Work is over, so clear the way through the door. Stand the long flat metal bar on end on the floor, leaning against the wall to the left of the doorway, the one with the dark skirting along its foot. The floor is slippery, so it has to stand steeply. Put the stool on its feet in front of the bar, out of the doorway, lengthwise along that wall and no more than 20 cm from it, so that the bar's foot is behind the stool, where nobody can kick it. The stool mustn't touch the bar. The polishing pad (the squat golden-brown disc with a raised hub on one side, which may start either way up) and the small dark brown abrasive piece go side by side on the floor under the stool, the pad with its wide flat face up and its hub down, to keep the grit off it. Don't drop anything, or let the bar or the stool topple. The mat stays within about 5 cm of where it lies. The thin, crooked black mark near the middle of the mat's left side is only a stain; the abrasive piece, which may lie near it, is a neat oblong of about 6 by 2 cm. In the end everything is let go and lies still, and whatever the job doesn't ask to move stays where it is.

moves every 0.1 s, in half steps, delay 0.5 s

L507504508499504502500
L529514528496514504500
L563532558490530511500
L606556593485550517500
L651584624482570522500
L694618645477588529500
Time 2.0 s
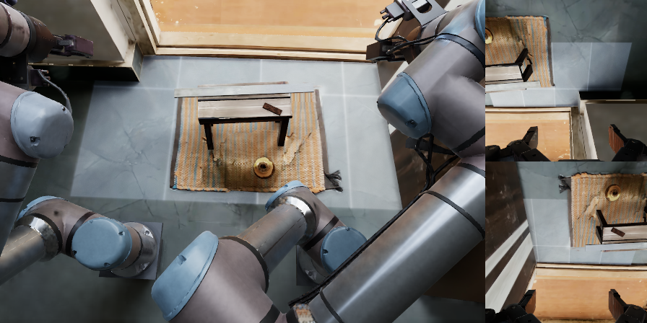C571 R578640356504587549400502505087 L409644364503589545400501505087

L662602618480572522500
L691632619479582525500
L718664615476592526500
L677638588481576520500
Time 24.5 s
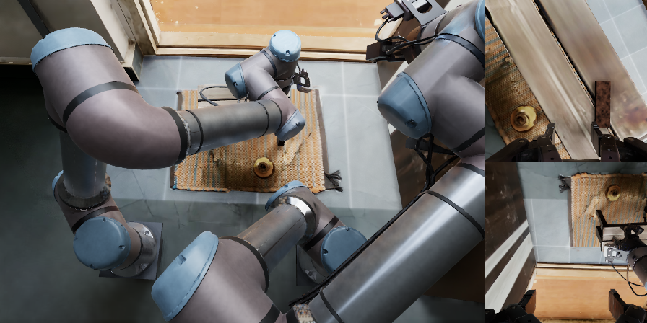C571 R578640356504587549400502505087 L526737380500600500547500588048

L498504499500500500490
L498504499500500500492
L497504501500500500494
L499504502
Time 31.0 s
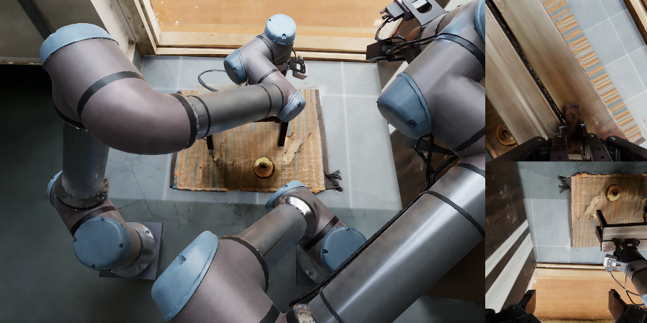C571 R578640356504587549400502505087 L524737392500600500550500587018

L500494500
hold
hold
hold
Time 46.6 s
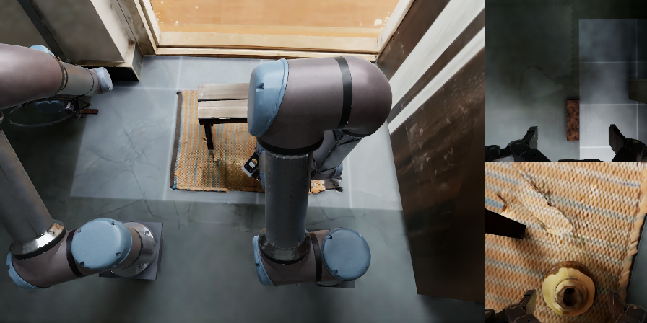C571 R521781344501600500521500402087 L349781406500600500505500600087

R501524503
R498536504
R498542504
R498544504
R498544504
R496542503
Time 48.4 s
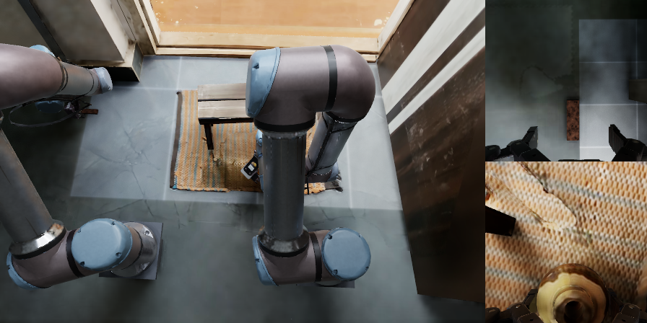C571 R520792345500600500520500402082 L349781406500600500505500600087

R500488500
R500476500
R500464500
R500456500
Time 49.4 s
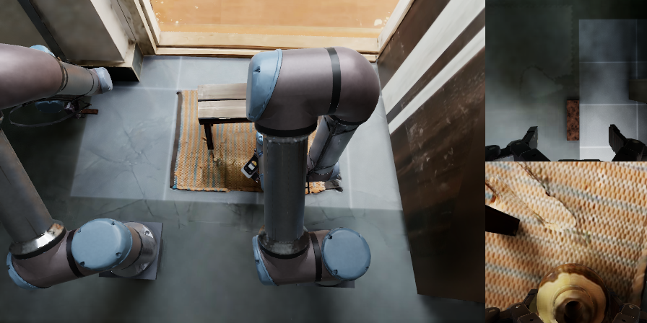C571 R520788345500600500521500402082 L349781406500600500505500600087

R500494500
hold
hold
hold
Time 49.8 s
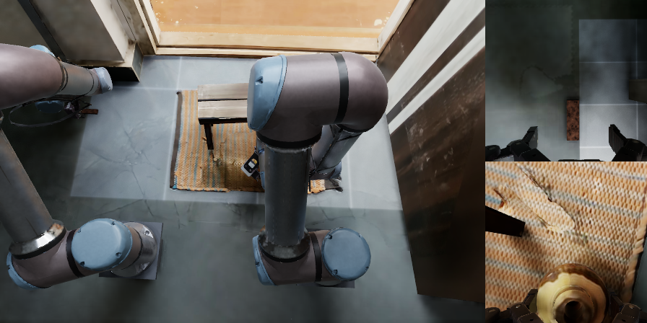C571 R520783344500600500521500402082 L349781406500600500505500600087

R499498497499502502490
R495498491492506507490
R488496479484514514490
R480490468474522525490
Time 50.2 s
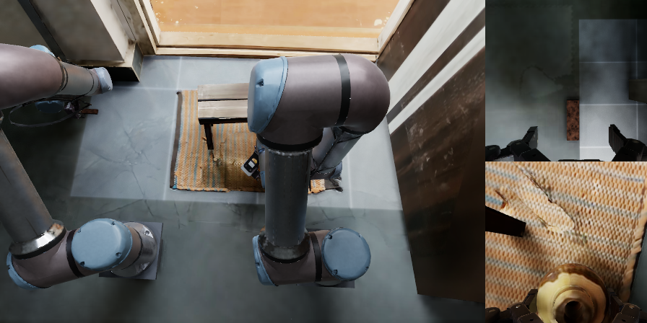C571 R520783344500600500521500402082 L349781406500600500505500600087

R469482458466530537490
R460468451459540547490
R449452450455548556490
R442432455452556561490
R437414464450562565490
R436398477452564565490
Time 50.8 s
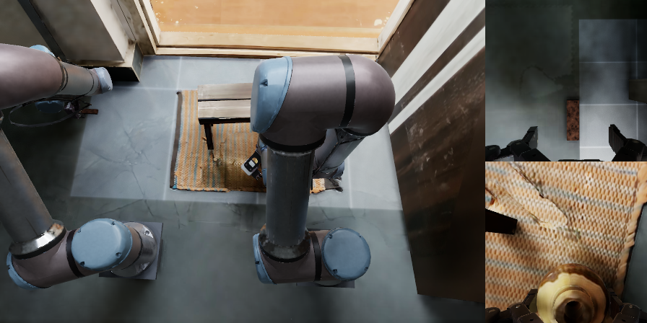C571 R519782342494600494517495402082 L349781406500600500505500600087

R439388492453566564490
R445384506457564559490
R455390518463558553490
R466404523471550546490
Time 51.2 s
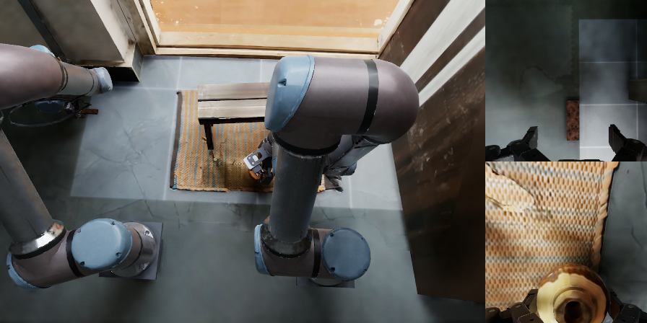C571 R513777336471593479502479402082 L349781406500600500505500600087

R478426522479538534490
R487450518487526522490
R492470512492516512490
R496484507495508506490
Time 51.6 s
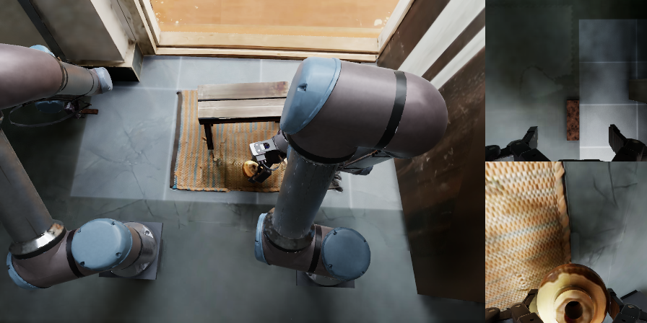C571 R505765333442577474485458411082 L349781406500600500505500600087

R498492504
R501496503
hold
hold
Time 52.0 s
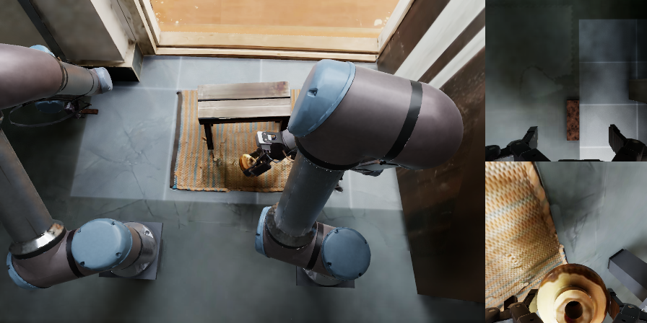C571 R502756336426564478478446419082 L349781406500600500505500600087

hold
hold
R500498500500502500490
R499496497493506501490
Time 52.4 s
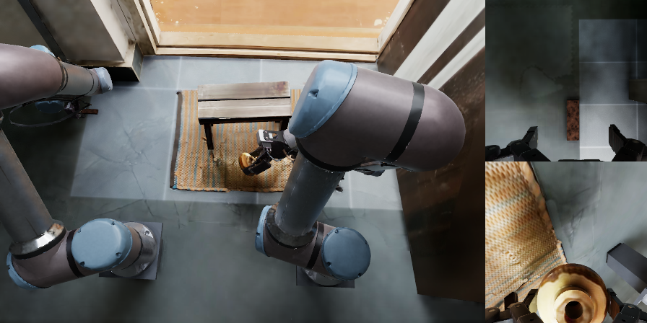C571 R502754336425562479477444420082 L349781406500600500505500600087

R496490494481512502490
R493484488467518504490
R491476482451526505490
R488466479437532507490
R487456476421538506490
R486444475410544507490
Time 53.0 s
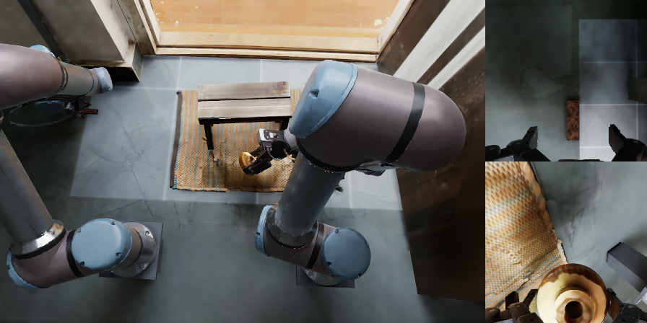C571 R502754336424562479476444421082 L349781406500600500505500600087

R484432474396546507490
R485420477386548506490
R485408481377550506490
R487396485368548506490
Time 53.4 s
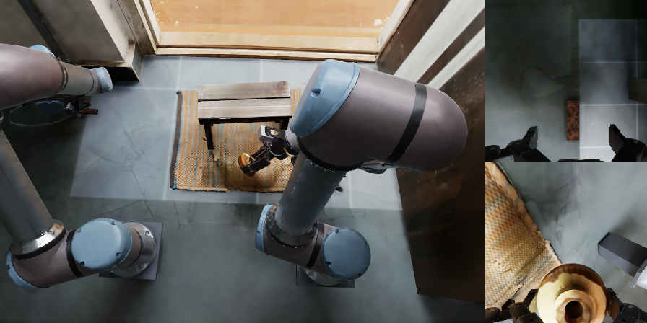C571 R501751334421556476470430435082 L349781406500600500505500600087

R488386492360548507490
R492376498356544507490
R495370506352540507490
R497364514351536509490
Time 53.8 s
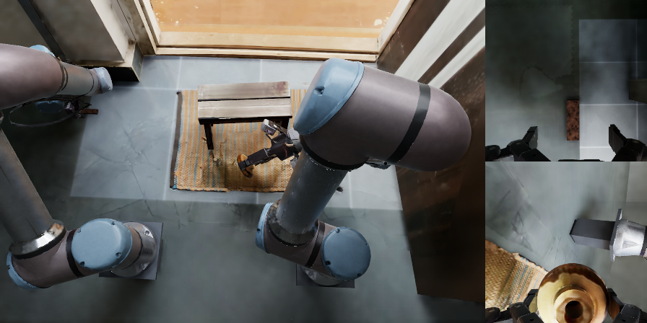C571 R499744331414543471464410475082 L349781406500600500505500600087

R503362521351530509490
R506360528352526511490
R512362535356520511490
R514366540361516514490
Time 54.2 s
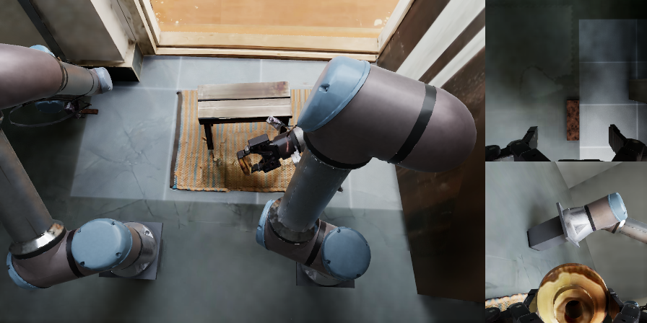C571 R498731330407523470467412534082 L349781406500600500505500600087

R516374544370512514490
R518382545379508514490
R521394544390506515490
R520406541403504515490
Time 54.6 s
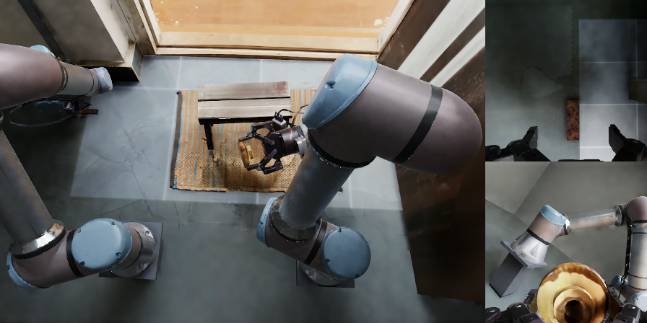C571 R498714332403502476478448583082 L349781406500600500505500600087

R520420537418502513490
R516438530434502512490
R512454521454500508490
R509472513471500505490
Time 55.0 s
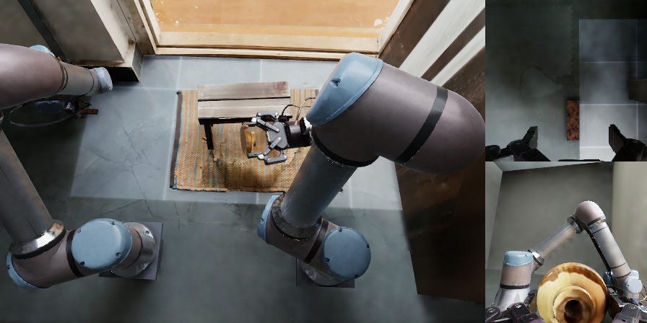C571 R499699337402485485485499599082 L349781406500600500505500600087

R505484507483500503490
R503492504490500502490
R501496503
hold
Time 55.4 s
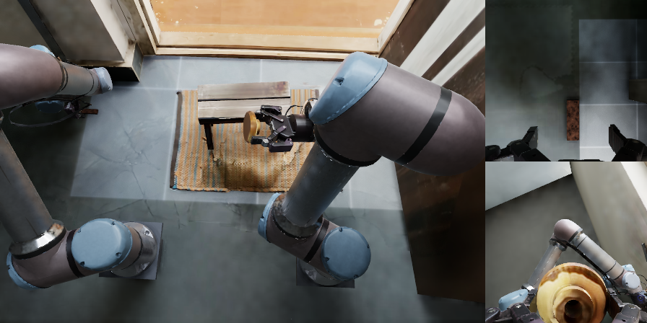C571 R502689341403476494486533593082 L349781406500600500505500600087

hold
hold
hold
L511496505503500499500
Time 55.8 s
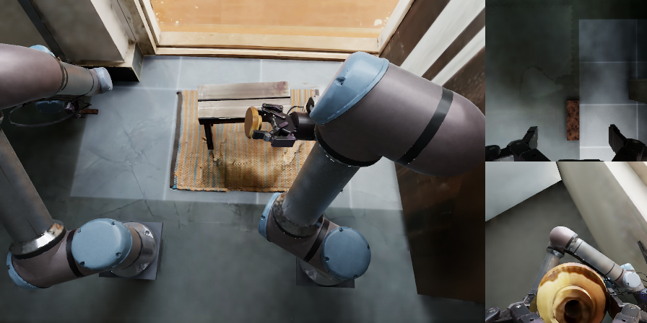C571 R503686343404474496485542590082 L349781406500600500505500600087

L537486520508502497500
L580470542517504493500
L635446565529506487500
L694422582538508481500
L753394589547512472500
L711410569538510477500
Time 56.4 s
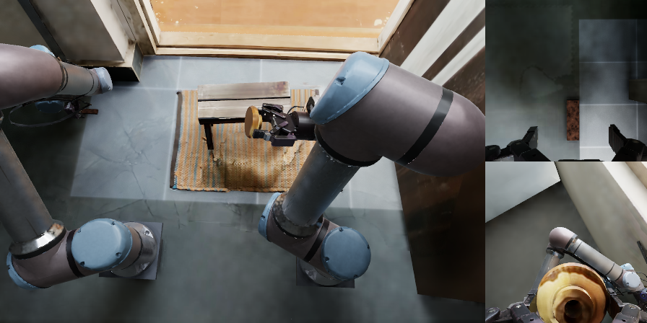C571 R503686343404474496485542589082 L349781406500600500505500600087

L752388560543516468500
L689414538532512476500
L742386526537518465500
L685410514529514474500
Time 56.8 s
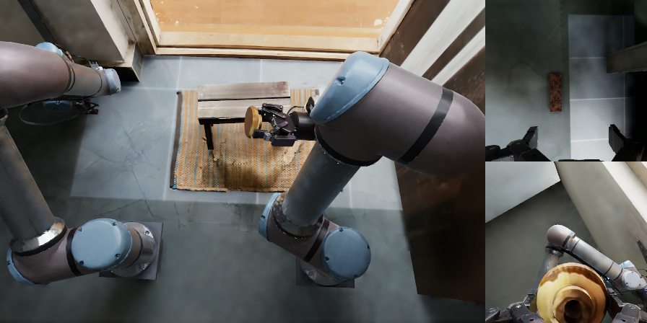C571 R503686343404474496485543589082 L363776413505599510507490599087

L745376496535520461500
L691402492526516470500
L750366463532524458500
L694394464525520468500
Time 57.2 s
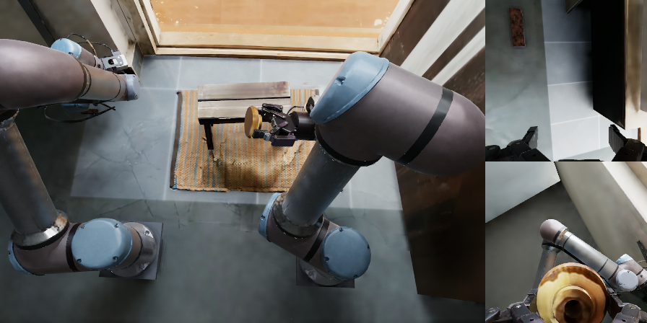C571 R503686343404474496485543589082 L391764421517595526510472596087

L747360428529530454500
L689390438522524464500
L733356394523534453500
L676386411518526464500
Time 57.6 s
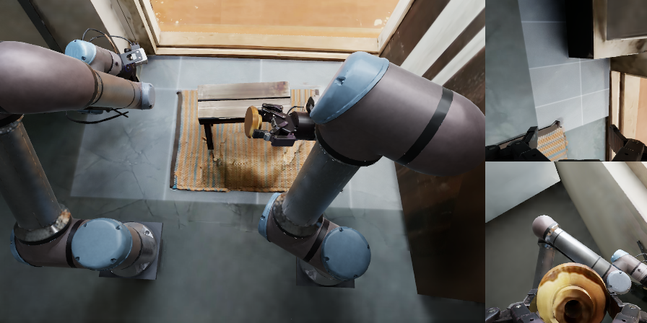C571 R503686343404474496485543589082 L416752422531588536512459590087

L711354363519536453500
L658388388513528464500
L683360338516538454500
L635392371511530465500
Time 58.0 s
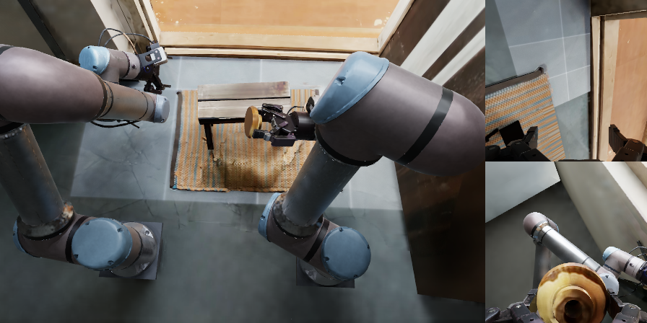C571 R503686343404474496485543589082 L443738415549577541513447584087

L650370324511540456500
L649356286511548452500
L616382319508540462500
L607376294507544459500
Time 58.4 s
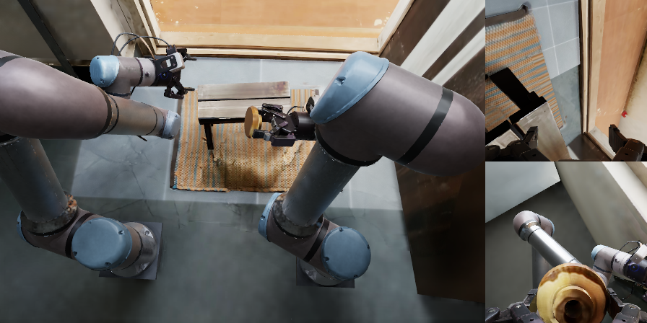C571 R503686343404474496485543589082 L466722402566564539514438577087

L587382289503546462500
L570388287503546463500
L552402305503542468500
L533426347502532474500
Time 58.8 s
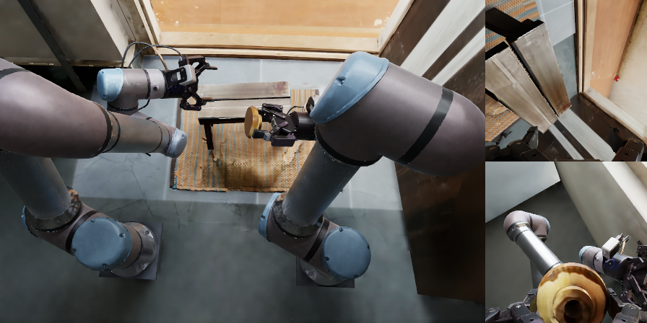C571 R503686343404474496485543589082 L484707383581550530514432572087

L519452398502522483500
L510472440501512489500
L504484469500508496500
L501492485
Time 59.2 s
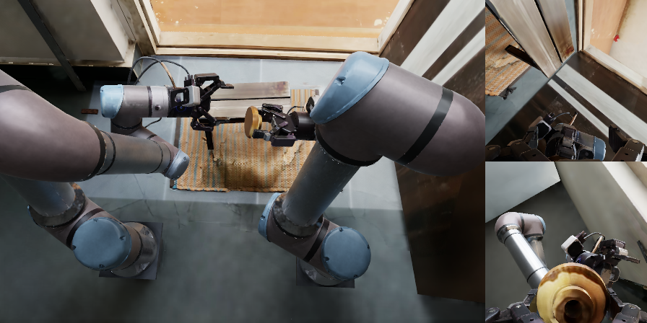C571 R503686343404474496485543589082 L496693358592535515516428568087

L499496493
L500498496
hold
hold
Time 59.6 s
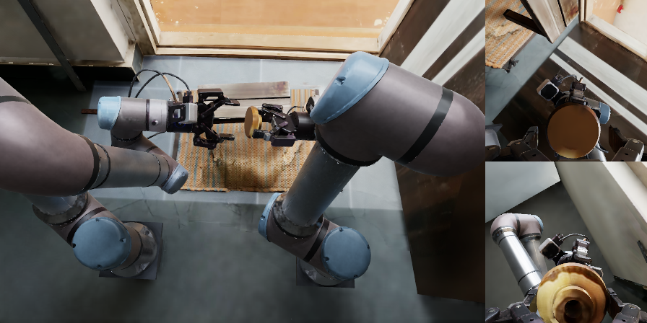C571 R503686343404474496485543589082 L499686344596527505517427566087

hold
L523504503
L566514506
L590520507
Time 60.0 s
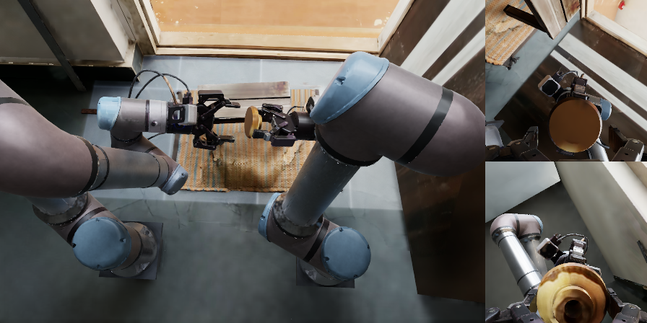C571 R503686343404474496485543589082 L499686343596526504518427566087

L581518507
L559514502
L535508502
L518504500
L508502502
L504502502
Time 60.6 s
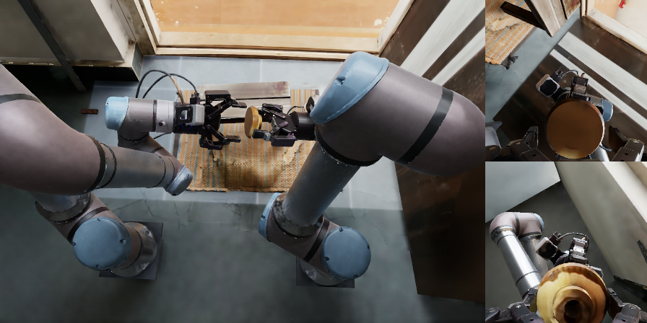C571 R503686343404474496485543589082 L505687343596527504518427565087

L504500502
hold
L502500501500498500460
L502500501500498500460
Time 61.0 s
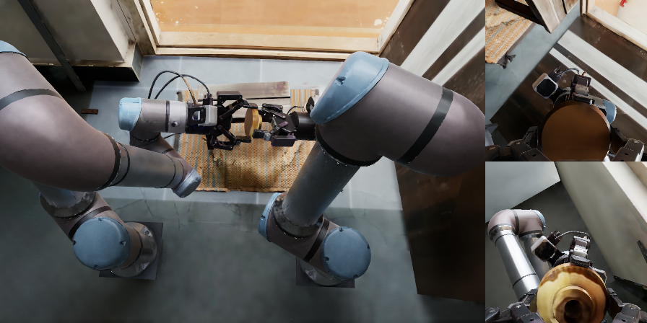C571 R503686343404474496485543589082 L510688343596526504518426565087

L502500501500498500460
hold
L500502500500500500460
L500502500500500500460
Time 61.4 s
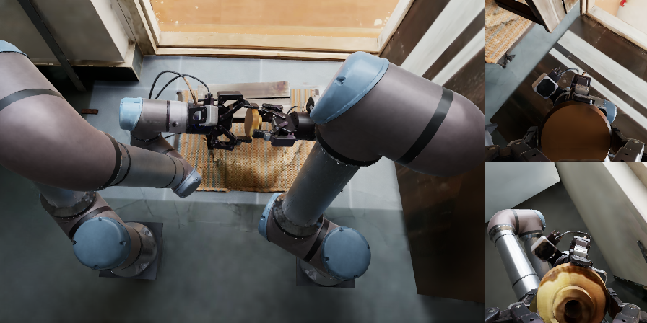C571 R503686343404474496485543589082 L511688343596526504518426565087

L500502500500500500460
hold
hold
hold
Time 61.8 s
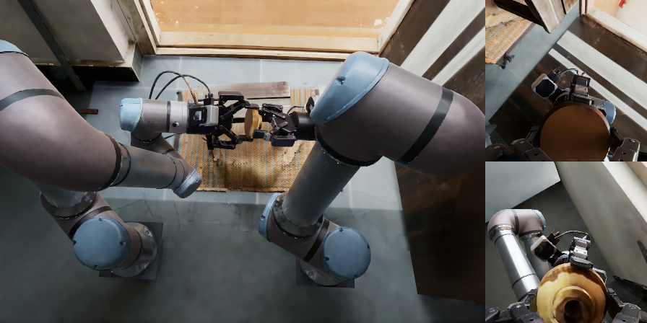C571 R503686343404474496485542589082 L511688343596526504517426565082

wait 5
R500500500500500500514
R500500500500500500506
R500500500500500500506
R500500500500500500506
R500500500500500500506
hold
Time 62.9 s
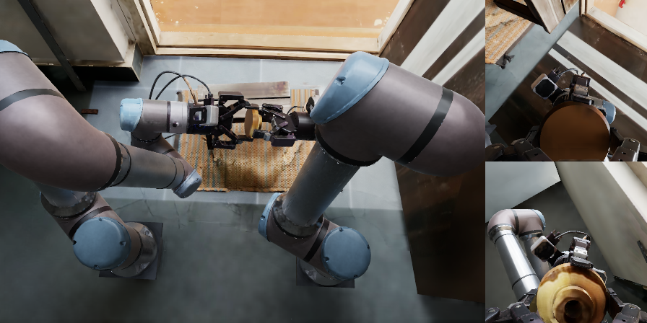C571 R503686343404474496485542589082 L511688343596526504517426565082

hold
hold
L478494500
L435482497
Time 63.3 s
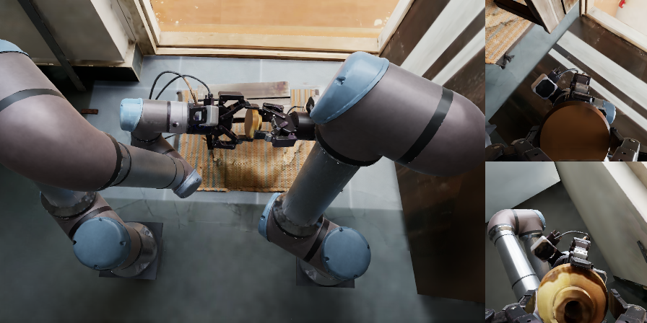C571 R503686343404474496485543589088 L511688343596526504517426565082

L413476495
L424476496
L444482497
L468488497
L483492498
L492496498
L496496500
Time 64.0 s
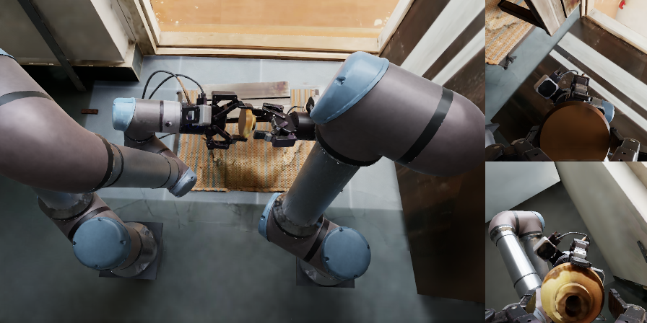C571 R503686343404474496485542589087 L506687343596527504517426566082

hold
hold
hold
L495502506496498500490
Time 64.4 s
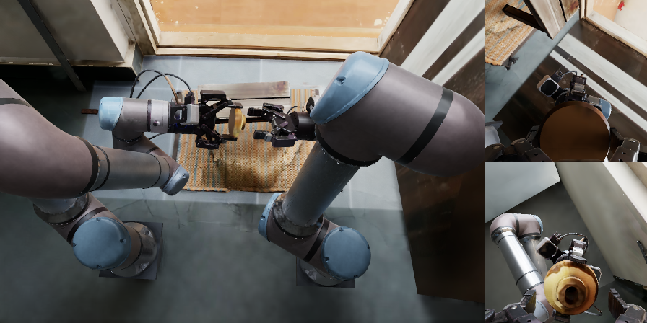C571 R503686343404474496485542589087 L500685343596527504517426566082

L480514526485490504490
L455530554468476506490
L426552586445460511490
L390574615422442513490
L351594634403426512490
L314612642385410508490
L346590609408426506490
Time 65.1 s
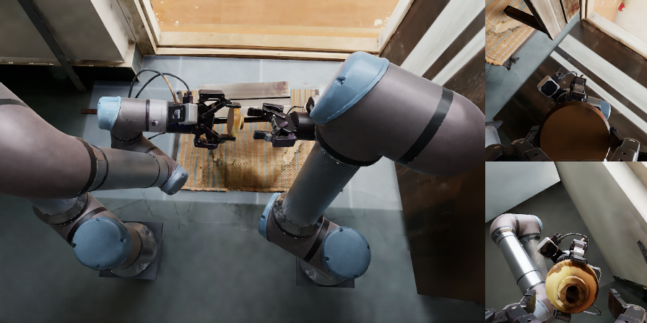C571 R503686343404474496485542589087 L499686344596527505517428567082

L322598602400418499490
L302604589394410494490
L273614580384398487490
L315592558407416490490
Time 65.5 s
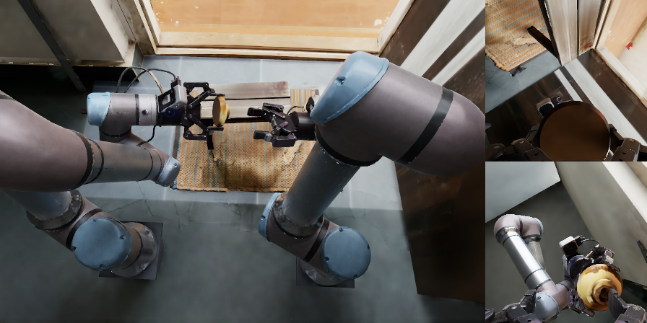C571 R503686343404474496485542589087 L487693356592535516503451587082

L305594542405412484490
L307592525407412481490
L302592511407408476490
L311588498410410474490
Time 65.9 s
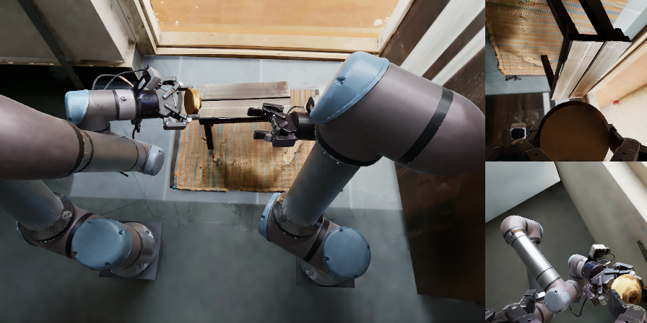C571 R503686343404474496485542589087 L466705369584546530471491595082

L336576488423422475490
L377556486443440481490
L420538490462460486490
L454522493479476492490
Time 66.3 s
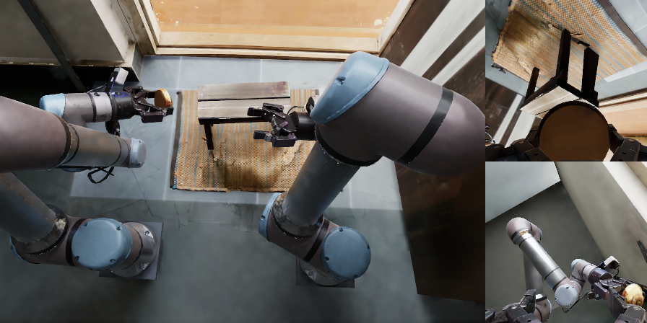C571 R503686343404474496485542589087 L442717375574556538439530573082

L477512497488488496490
L489506499494494499490
L494504499
hold
